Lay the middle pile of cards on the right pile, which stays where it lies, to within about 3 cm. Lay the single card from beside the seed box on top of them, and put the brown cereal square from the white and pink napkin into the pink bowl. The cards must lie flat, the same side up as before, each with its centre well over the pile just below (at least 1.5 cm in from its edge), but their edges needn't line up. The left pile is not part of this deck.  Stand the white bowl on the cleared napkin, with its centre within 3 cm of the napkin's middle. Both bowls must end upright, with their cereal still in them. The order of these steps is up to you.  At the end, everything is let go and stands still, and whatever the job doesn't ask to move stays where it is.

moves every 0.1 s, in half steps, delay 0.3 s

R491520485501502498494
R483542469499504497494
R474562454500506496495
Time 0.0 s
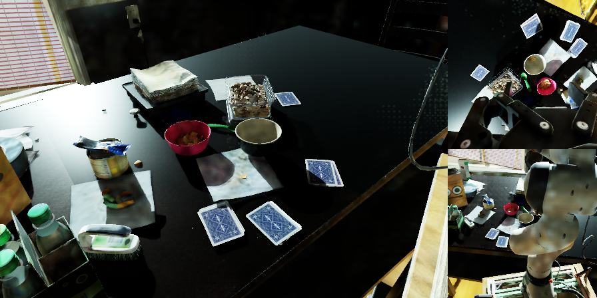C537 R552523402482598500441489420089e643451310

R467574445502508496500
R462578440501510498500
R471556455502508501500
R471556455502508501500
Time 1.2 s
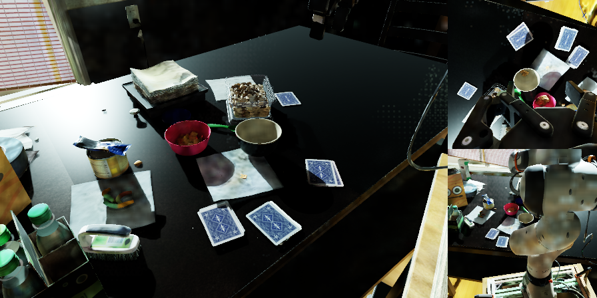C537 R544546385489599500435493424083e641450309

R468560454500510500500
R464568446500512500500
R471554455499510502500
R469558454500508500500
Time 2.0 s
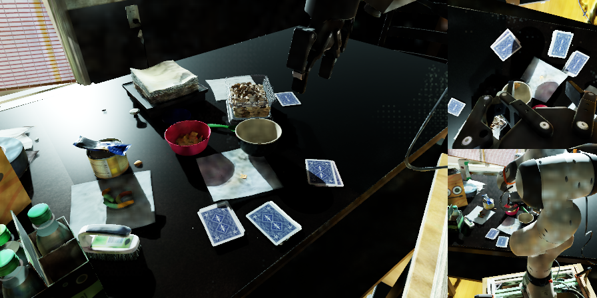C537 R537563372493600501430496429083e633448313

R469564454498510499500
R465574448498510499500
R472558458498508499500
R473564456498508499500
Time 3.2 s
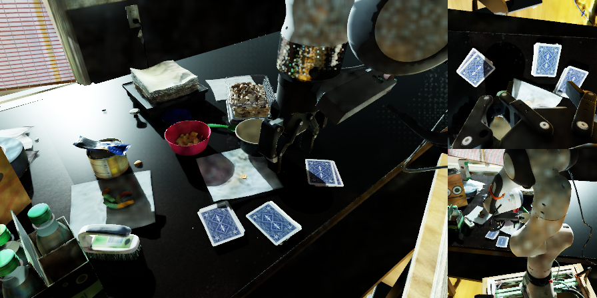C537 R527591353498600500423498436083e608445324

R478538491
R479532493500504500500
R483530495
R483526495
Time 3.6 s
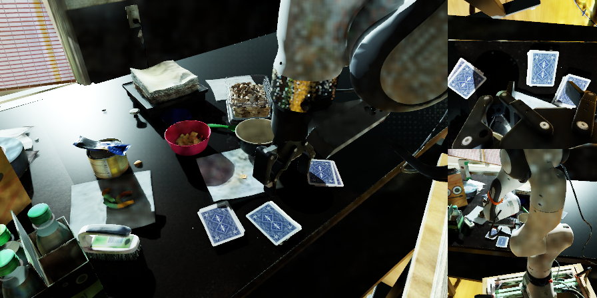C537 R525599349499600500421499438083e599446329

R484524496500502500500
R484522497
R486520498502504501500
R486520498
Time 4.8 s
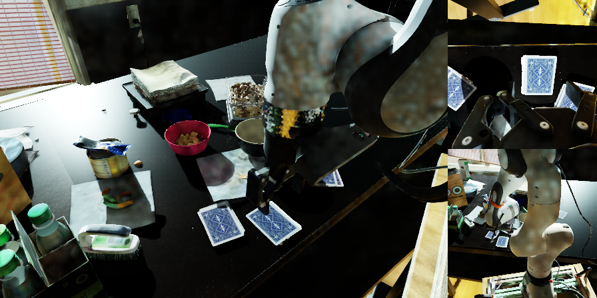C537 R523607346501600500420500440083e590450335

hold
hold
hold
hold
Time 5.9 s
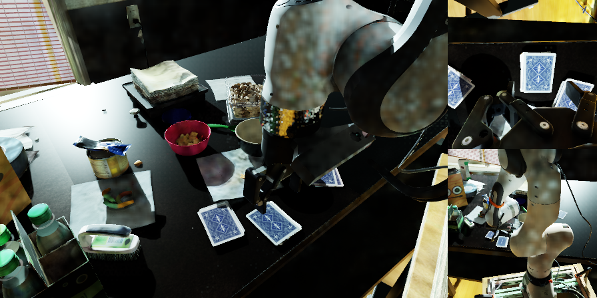C537 R522607347500600500420500441083e589450335

R502558486
R498544490498502499500
R495534496
R494528498
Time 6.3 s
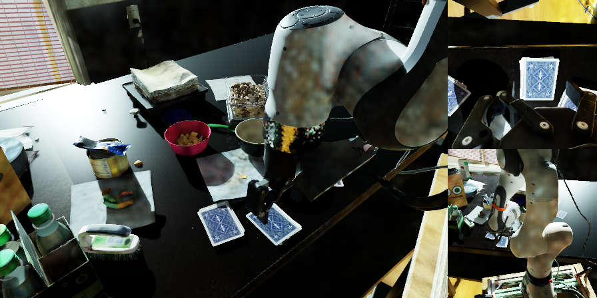C537 R523613345500600501420500440083e583453338

R496524500
R496522498
R496522498
R496522498
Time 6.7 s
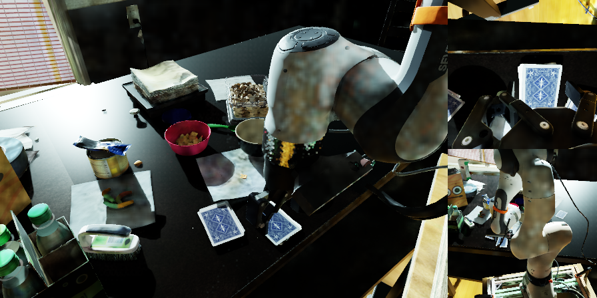C537 R523619344500600500419500441083e577456340

R496520500
R497514501
R497508501
R497504501
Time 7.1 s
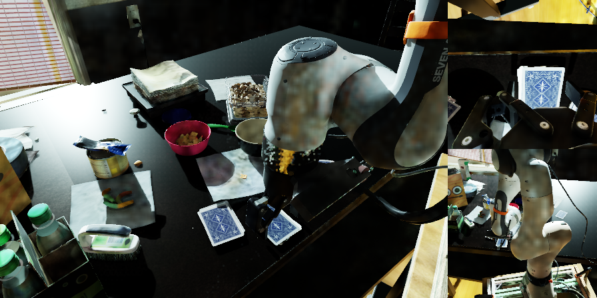C537 R523622344500600500419500441083e574458340

hold
hold
hold
hold
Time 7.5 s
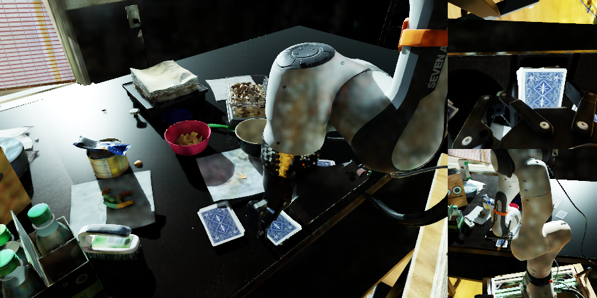C537 R523623344500600500419500441083e572459340

hold
R500500500498500499462
R500500500498500499462
R500500500498500499465
R505498498499502497475
R508500497499500497477
R505498498499500497477
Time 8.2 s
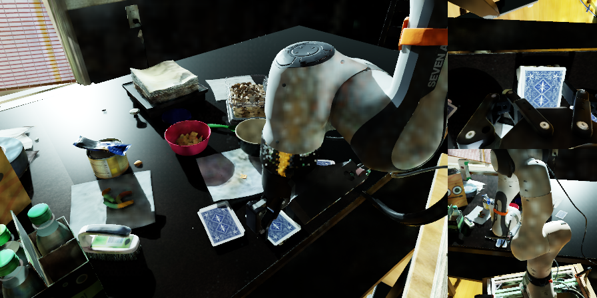C537 R522623344499600500419500441069e573459340

R505498498499500497477
R505498498
R505498498
R505498498
R507498499
R506498501
R508498501
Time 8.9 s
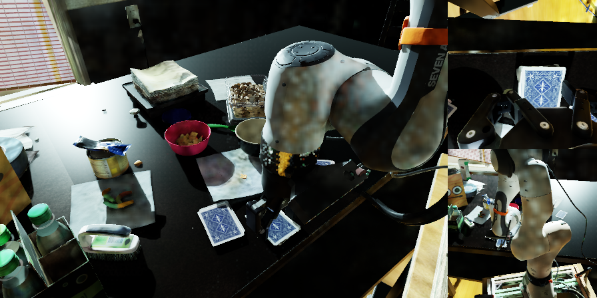C537 R522623344499600500419499441068e573459340

R508500501
R507498503
R506498502
R506498502
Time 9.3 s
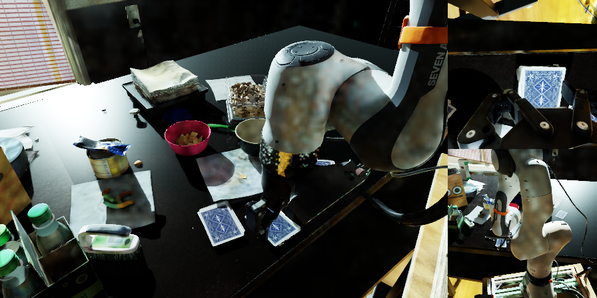C537 R522623343499600500419499441068e573459340

R506498502
R504498502
hold
hold
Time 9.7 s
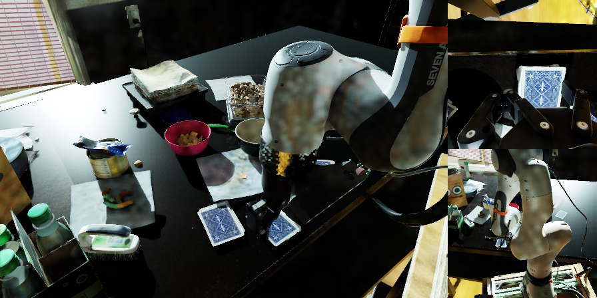C537 R522623344500600500419500441068e573459340

hold
R504470502500502500490
R505440504500504500490
R521426522501506503490
R536422544502506505490
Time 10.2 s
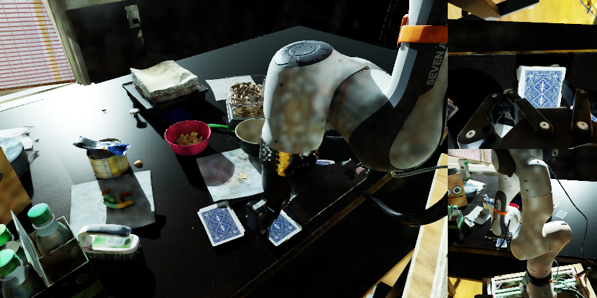C537 R523623344501600500419501441068e574458340

R554428558502506505490
R546446546502504505490
R547464548503504503490
R548478551503506503490
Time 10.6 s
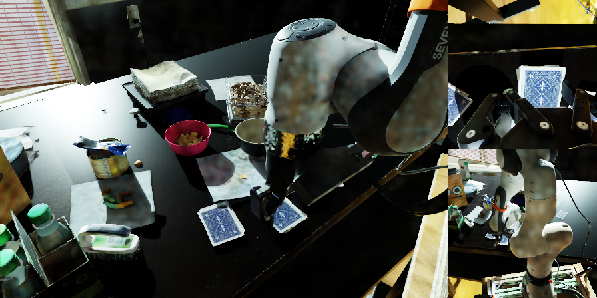C537 R526615347502600499417501444068e582454340

R555486560503506503490
R543490553502506505490
R542490559502506505490
R543488562503506508490
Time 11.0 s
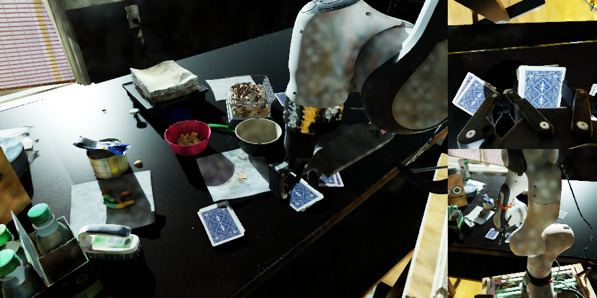C537 R535611355503600499415502447068e591450338

R546488570503506508490
R536488559503506508490
R535496561504506510490
R535504561504506510490
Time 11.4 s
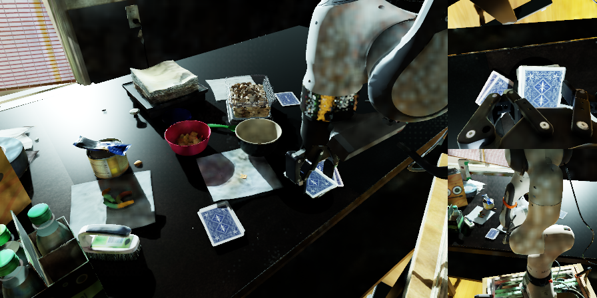C537 R544611363504600498414503450068e595449339

R534508562504506510490
R531510559505504509490
R514508543505502509490
R500520530505500509490
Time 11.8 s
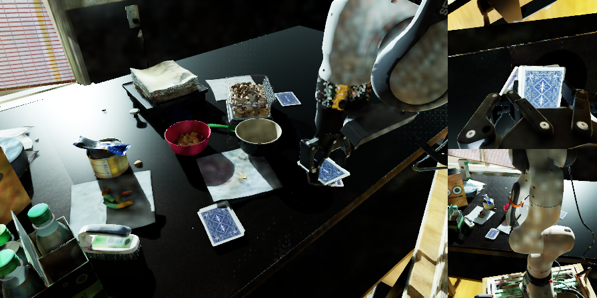C537 R553611371504600498412502453068e598448341

R491530520505498509490
R487536516504498506490
R485538511504500506490
R478534510504502506490
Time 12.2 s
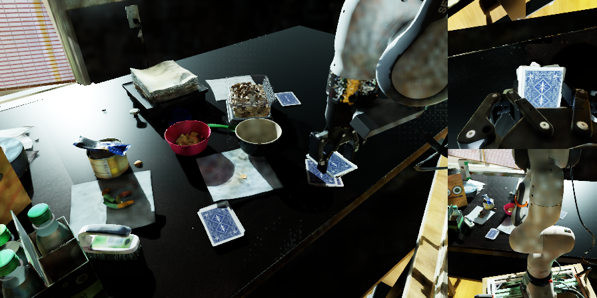C537 R558612376503600498411502455068e598449343

R475530513504502506490
R473528517504502506490
R472528519504502506490
R474526519504502506490
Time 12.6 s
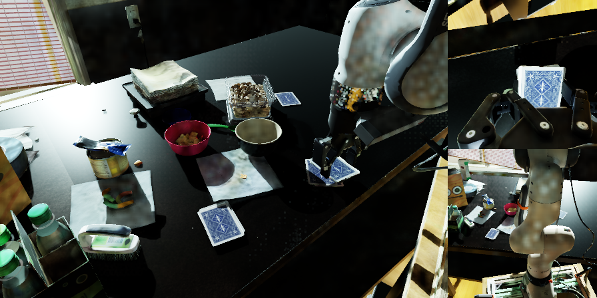C537 R560616376503600498411502455068e595451347

R473520517504502506490
R474516515504500506490
R472510514504500506490
R472508514504500506490
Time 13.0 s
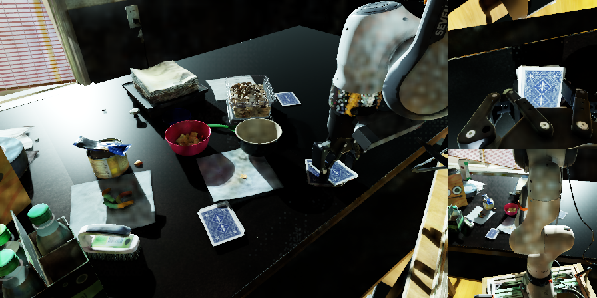C537 R560619377503600498410502456068e592452350

R472506514506500507490
R473506512506500507490
R478508510504500506490e487510516
R487508505e491508516
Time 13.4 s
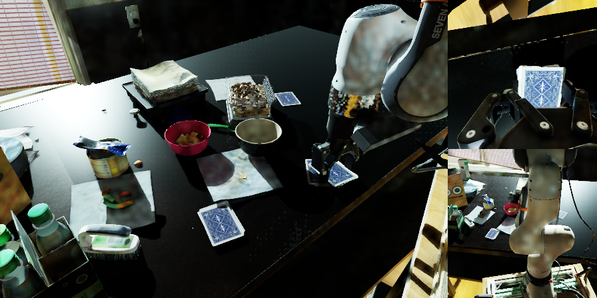C537 R560620377503600498410502456068e591453351

R493506506
R501502507
R502498505
R504496502
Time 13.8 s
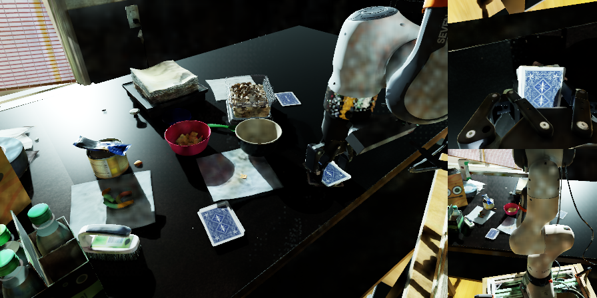C537 R557621378500600500411500455068e589454352

R503496499
R501496498
R500496496
R500496496
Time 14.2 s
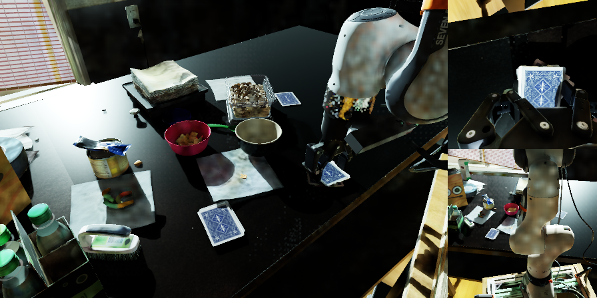C537 R557621379500600500410500456068e588455353

R498496495
R500496496
R500496496
R501496498
R501496498
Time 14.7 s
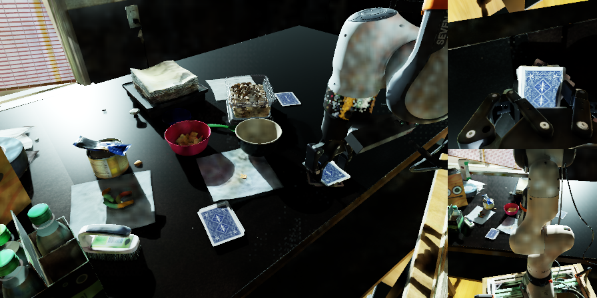C537 R557621379500600500410500456068e588455353

R501496498
R501496498500502500514
R503496499500502500510
R503498497498500499510
R503498499
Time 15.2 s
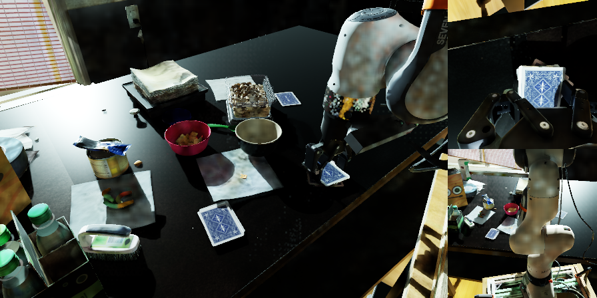C537 R557621379500600500410500456068e588455353

R504500500
R506500501
R506502501
R504502500
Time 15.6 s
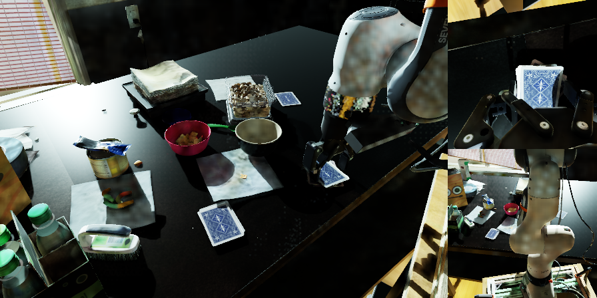C537 R556621378499600500410499456078e589455353

hold
hold
hold
R498470504500502500500
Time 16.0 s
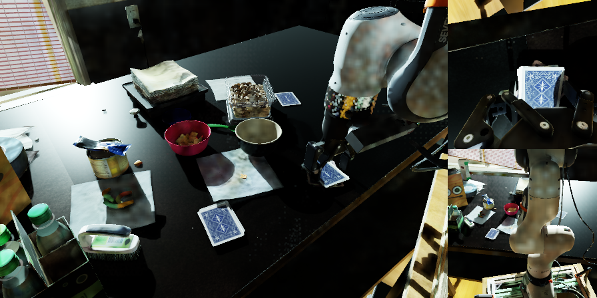C537 R557621378500600499410499456078e590455353

R498440504
R497400527502508501500
R501370548504510502500
R505384570504510500500
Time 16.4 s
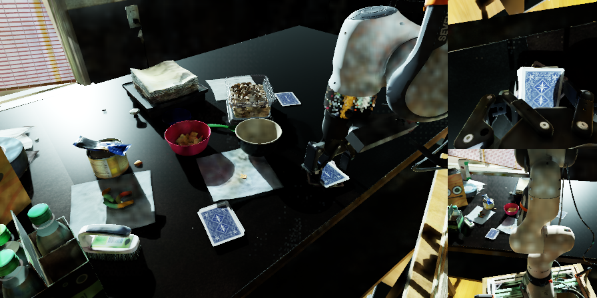C537 R557620378500600499410500456078e592453352

R504410582506508501500
R498440591504508502500
R493470573501508503500
R486490579499508502500
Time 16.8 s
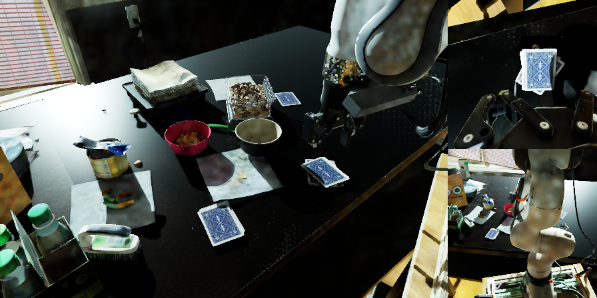C537 R556605385501600499408500460078e602447340

R483502586497508501500
R480508598497508501500
R482516588496506500500
R482520592496506500500
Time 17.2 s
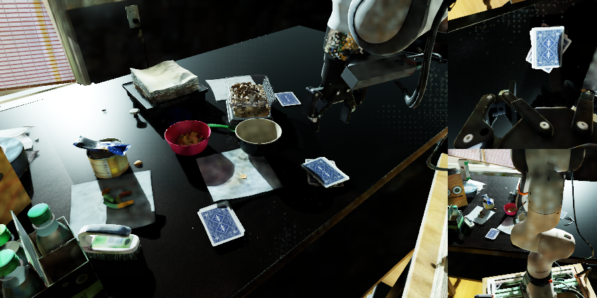C537 R557598396500600501407501463078e606446335

R482524599496506498500
R482524608498506499500
R484524593
R485526596498506499500
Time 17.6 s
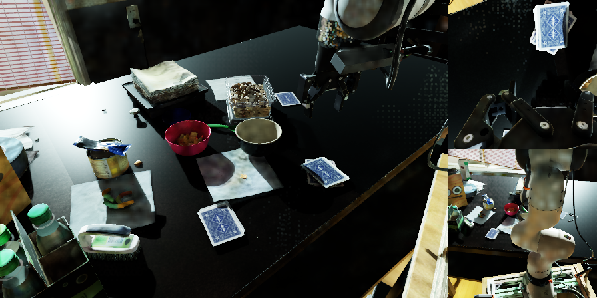C537 R556596407500600501406500467078e605447341

R484526600
R483524610499506497500
R486526594
R486528599499506497500
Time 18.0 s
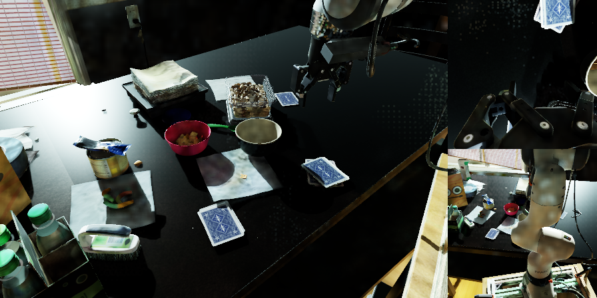C537 R555596419499600501405499470078e603449349

R487530601499506497500
R487528612499506497500e464546578
R490530596e466542570
R489532597497506497500
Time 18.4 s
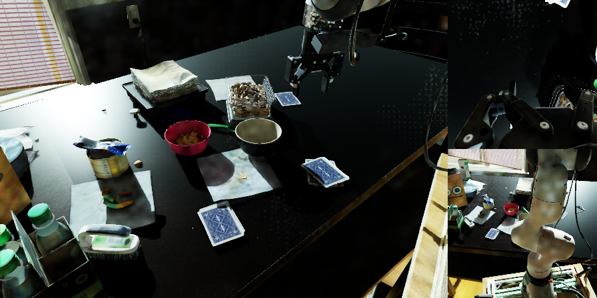C537 R554596431499600501404499473078e601452356

R483534597496506498500
R479532606498508499500
R479532591497506501500
R480538594497508501500
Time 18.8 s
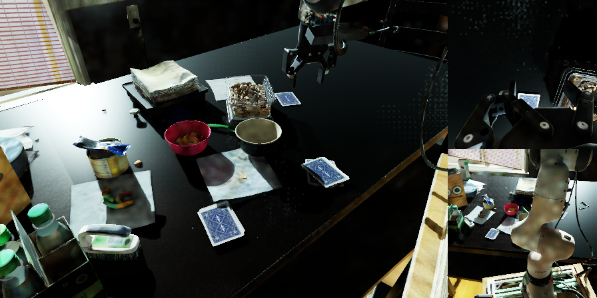C537 R554595443500600501403500476078e599456362

R482542594497508501500
R483544595498508499500
R486546590498506499500
R487544571496506498500
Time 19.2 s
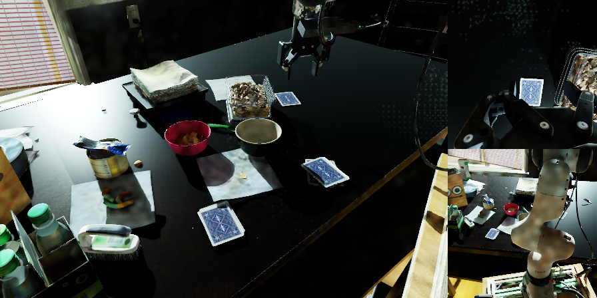C537 R553595455500600501402500479078e597460369

R487552555
R490556544
R491558537
R493558532
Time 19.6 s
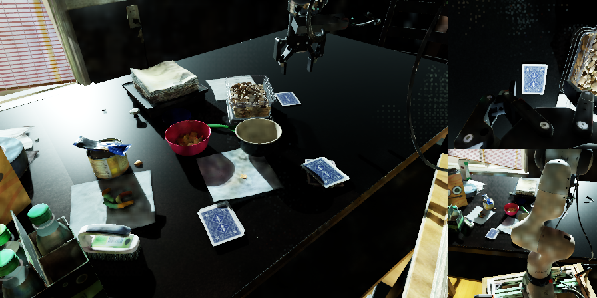C537 R552596465500600501402500481078e595465375

R494554530497504501500
R495552528
R495550528
R493550527
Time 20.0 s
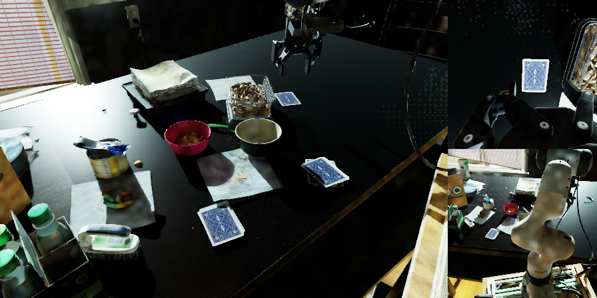C537 R551599469500600500402500482078e594468378

R492548523
R494544519
R494540515
R496536514
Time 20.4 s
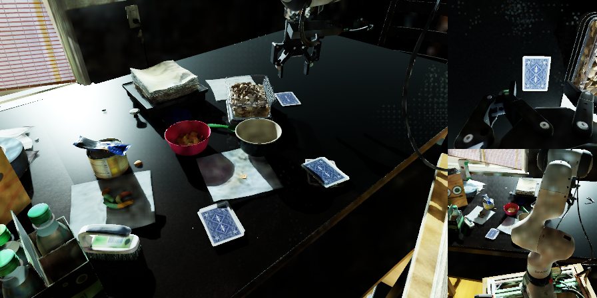C537 R551602471500600500402500483078e594470380

R497534512
R498532510
R497524507
R495514507
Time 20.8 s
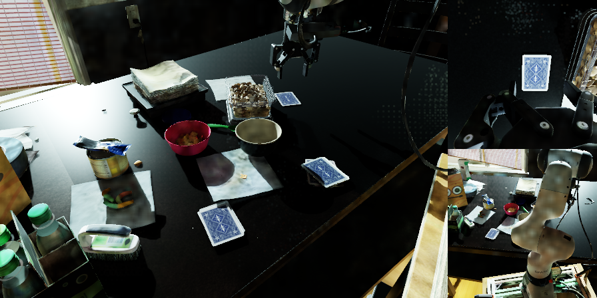C537 R551603472500600500401500483078e593472381

R494504504
R495496502
R498494499
R501494498
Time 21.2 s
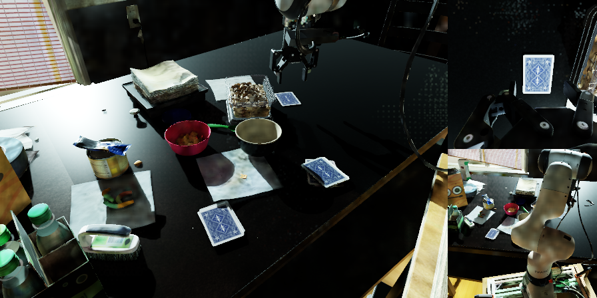C537 R551608473500600498401500483078e592475384

R503496497
R503496497
R503496497
R502496496
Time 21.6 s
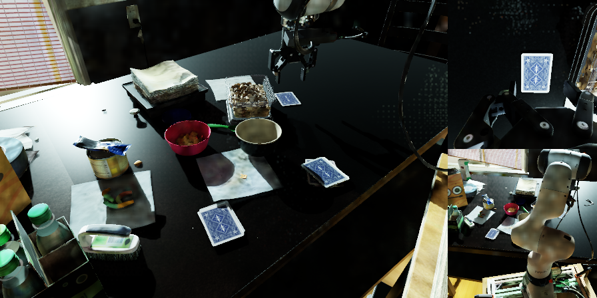C537 R550607473500600499401500483078e592475384

R502496494
R502496494
R502516494500502500460
R502534494500502500460
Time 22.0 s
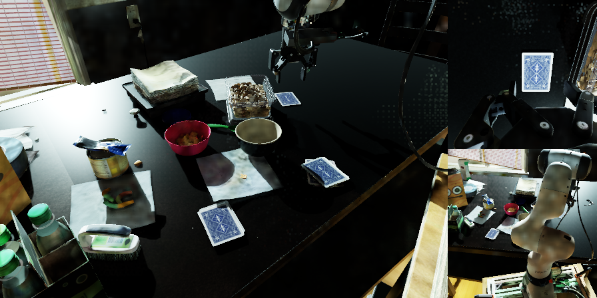C537 R550607473500600499401500483078e592475384

R502550496500502500460
R500560500500502500471
R497562503500502500482
R496552505501502498492
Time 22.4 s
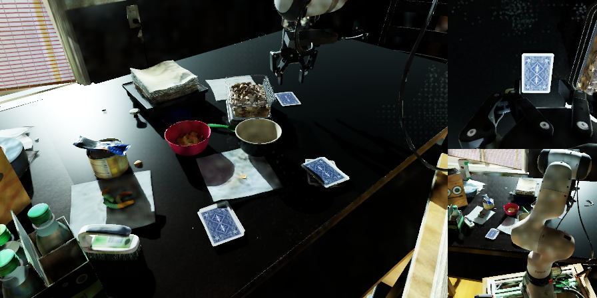C537 R550608473500600499401500483060e592475384

R495544507
R493536510
R493532510
R495532513
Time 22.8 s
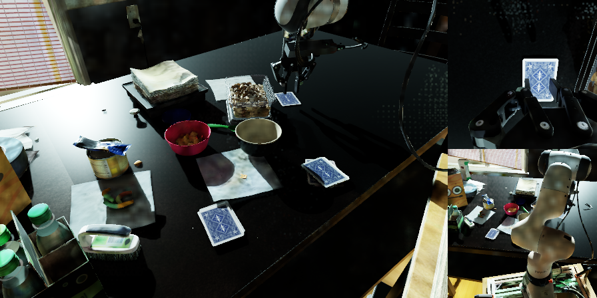C537 R551615472500600499401500483036e591478386

R495534513
R494536515
R494532515
R493526517
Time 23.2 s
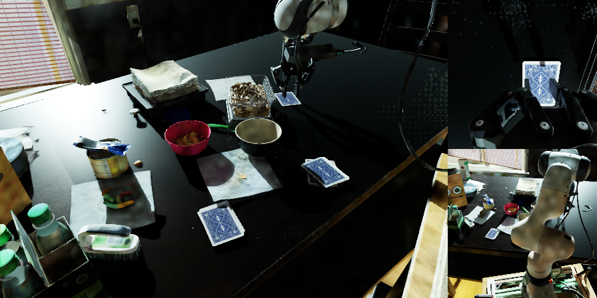C537 R551618471500600499401500483036e590479387

R493520517
R493516517
R491516516
R492516514
